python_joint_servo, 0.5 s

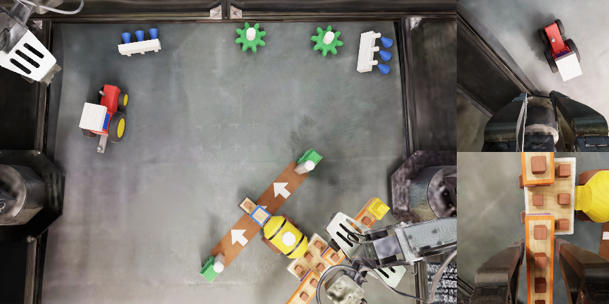R joints 19 -21 47 8 51 -32, -107 -226 103, -17 16 -97, 67 74 1, 31. L joints 55 -18 16 0 91 -2, 214 323 238, 0 -1 -100, -56 -83 1, 27. Camera -6 -8 861, 12 1 -99, 0 -100 -1
right.servo_j([0.331, -0.362, 0.825, 0.141, 0.896, -0.565])
right.gripper.move(0.031)
left.servo_j([0.956, -0.315, 0.279, 0.000, 1.584, -0.042])
left.gripper.move(0.027)

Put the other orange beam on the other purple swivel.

right.servo_j([0.334, -0.330, 0.845, 0.111, 0.894, -0.564])
right.gripper.move(0.000)
left.gripper.move(0.028)
